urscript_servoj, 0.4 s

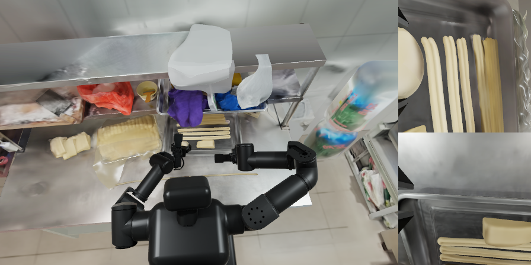R joints -100 -61 125 -132 -36 62 1, 421 -264 108, 50 -2 -87, 87 0 50, 27. L joints -25 16 -40 -89 48 41 38, 547 41 27, 74 -13 -66, -18 -98 0, 81. Camera -159 -40 1373, 51 -2 -86, -6 -100 -1
servoj([-1.7533, -1.0724, 2.1859, -2.3120, -0.6366, 1.0794, 0.0195]) # right
rq_move(191) # right
servoj([-0.4395, 0.2707, -0.6925, -1.5526, 0.8381, 0.7206, 0.6597]) # left
rq_move(62) # left

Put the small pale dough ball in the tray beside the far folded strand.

rq_move(190) # right
servoj([-0.4543, 0.2757, -0.7196, -1.5350, 0.8650, 0.7014, 0.6777]) # left
rq_move(9) # left
